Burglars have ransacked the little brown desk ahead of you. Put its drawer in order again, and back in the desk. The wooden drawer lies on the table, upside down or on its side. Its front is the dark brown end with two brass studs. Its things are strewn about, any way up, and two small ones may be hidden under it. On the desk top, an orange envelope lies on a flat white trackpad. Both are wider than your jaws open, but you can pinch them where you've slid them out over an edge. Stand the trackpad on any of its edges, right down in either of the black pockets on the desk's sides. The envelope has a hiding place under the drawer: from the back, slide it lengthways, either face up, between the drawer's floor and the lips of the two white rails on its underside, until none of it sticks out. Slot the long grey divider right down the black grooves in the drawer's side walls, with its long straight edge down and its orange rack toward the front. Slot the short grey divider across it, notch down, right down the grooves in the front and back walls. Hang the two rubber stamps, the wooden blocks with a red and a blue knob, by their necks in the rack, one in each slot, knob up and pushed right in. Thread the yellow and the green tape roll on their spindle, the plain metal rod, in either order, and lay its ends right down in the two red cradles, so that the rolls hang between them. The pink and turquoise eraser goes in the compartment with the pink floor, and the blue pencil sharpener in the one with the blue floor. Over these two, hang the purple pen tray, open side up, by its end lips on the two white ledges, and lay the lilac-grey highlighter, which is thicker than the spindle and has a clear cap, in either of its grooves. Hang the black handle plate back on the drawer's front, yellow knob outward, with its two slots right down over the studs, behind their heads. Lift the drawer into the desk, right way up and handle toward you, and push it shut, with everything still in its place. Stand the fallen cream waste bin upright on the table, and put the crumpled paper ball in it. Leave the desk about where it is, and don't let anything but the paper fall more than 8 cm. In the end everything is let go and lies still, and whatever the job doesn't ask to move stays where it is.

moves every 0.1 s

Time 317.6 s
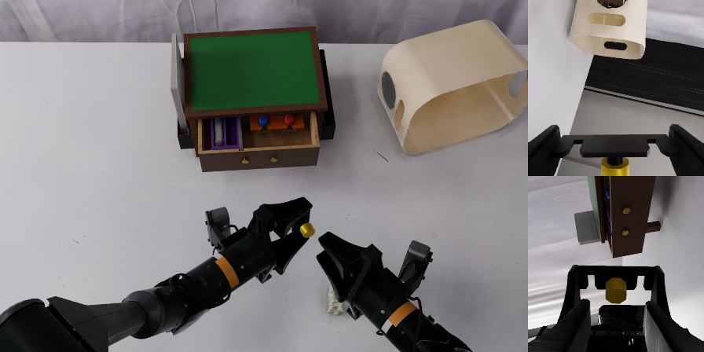C564 R523702319439518577499597476037 L517704331578515561500403524074

hold
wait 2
R495501505
R490502510
R491501509
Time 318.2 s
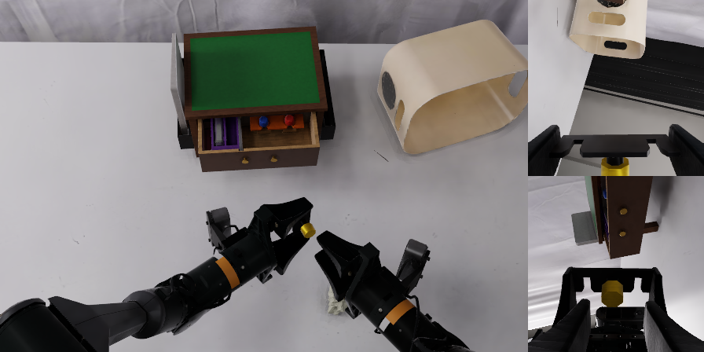C564 R522703321439519577499597475037 L517704331578515561500403524074

R490499511
R490498512
R489499512
R491498509
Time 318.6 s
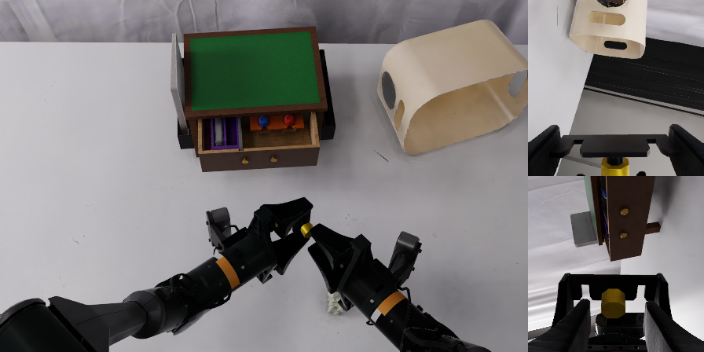C564 R519703323439519576499597475037 L517704331578515560500403524074

R492499508
R492499508
R492499509
R492499510
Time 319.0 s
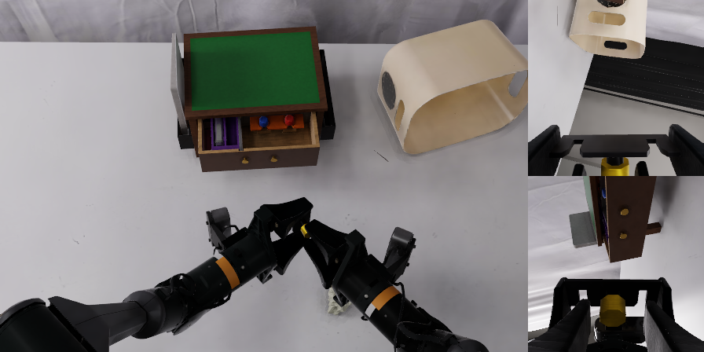C564 R518704325439519576499597475037 L517704331578515560500403524074

R492498509
R494498506
R495498504
R496498503
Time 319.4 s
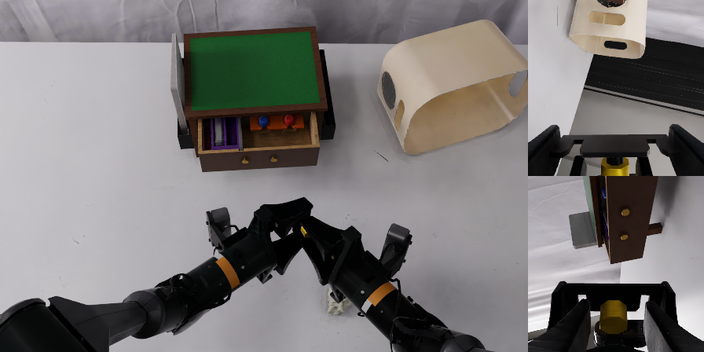C564 R517704326439519576499597475037 L517704331578515560500403524074

R496498503
R497498503
R497498503
R498498502
R498498501
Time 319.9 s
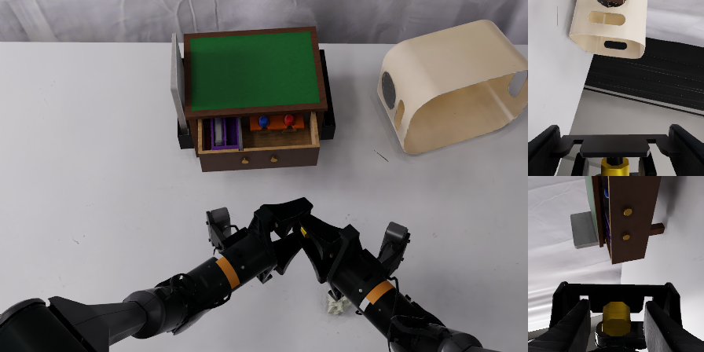C564 R516704327439519577499597476037 L517704331578515560500403524074

R499499501501500499463
R500500501501500499463
R500501500500500499479
R500500500500500500484
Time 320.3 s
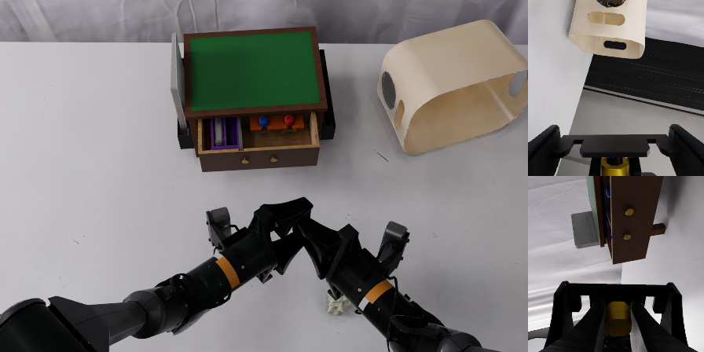C564 R516703327439518577499597476017 L517704331578515561500403523074

R500500500500500500484
R500500500500500500484
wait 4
L499500500500500500516
L499500500500500500516
L499500500500500500514
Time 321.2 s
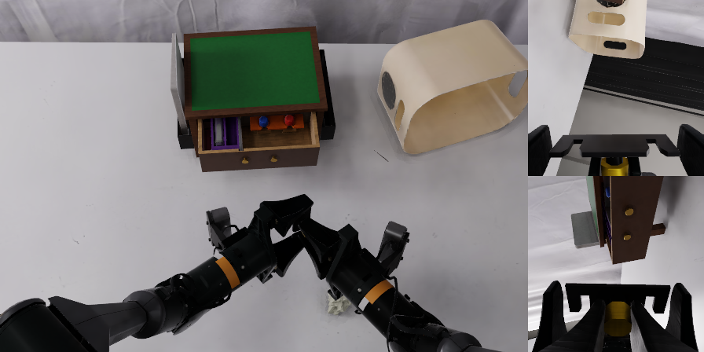C564 R516704327439519577500597476017 L517704331578515561500403523088

hold
hold
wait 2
L494499497
L489498493
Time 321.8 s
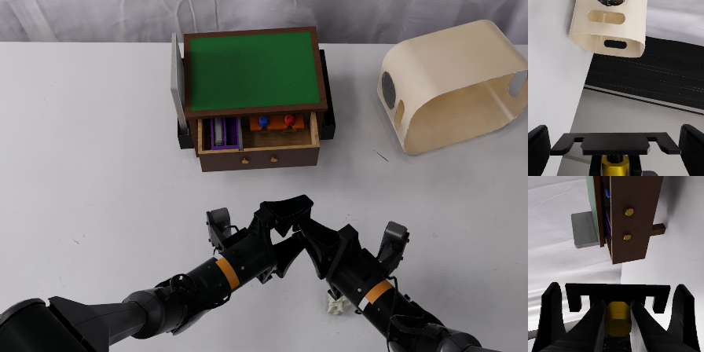C564 R516704327439519577500597476017 L517704331578515560500403523090

L479496485
L472494480
R498501504502500494490 L465494480501499502500
R496502508504501488490 L461494483501498504500
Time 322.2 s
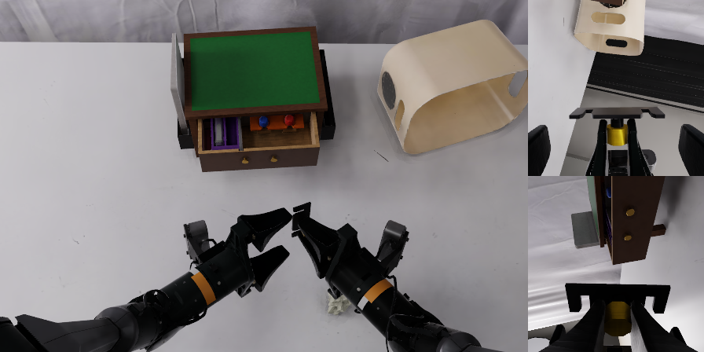C564 R516703328439519577502597478017 L507702324578515560502403523090

R495504509504501486490 L463495486502498504500
R496505509504501485490 L462497489502499506500
R496506510504501484490 L460499490502499507500
R495506510505501484490 L459499490502498508500
